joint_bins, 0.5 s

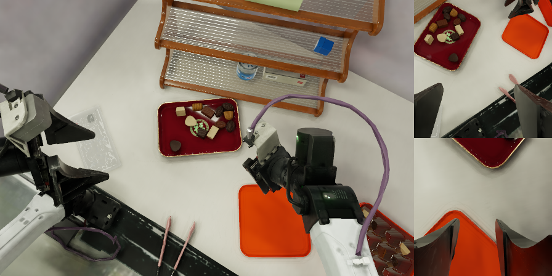R joints 32 96 71 -34 -26 -38, 307 -57 121, 17 62 -77, 97 -25 0, 43. L joints -2 35 69 -68 35 5, 135 213 319, 70 -56 -44, -50 -83 24, 86. Camera 150 -2 761, 23 14 -96, 51 -86 0

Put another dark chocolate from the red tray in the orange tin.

149 167 176 111 133 123 124 128 128 128 128 128 128 255
